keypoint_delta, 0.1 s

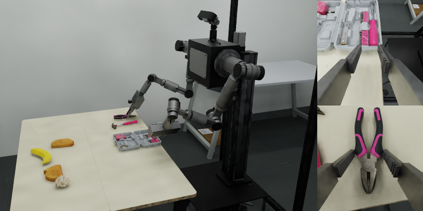R -215 846 2125, -54 84 -9, -15 1 99, 49. L -2 809 1679, -23 71 67, 94 -1 33, 28. Camera 872, 0 34 94, 100 0 0

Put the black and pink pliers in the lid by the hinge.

R500488500497499513500498486 L500500500500500500500500500
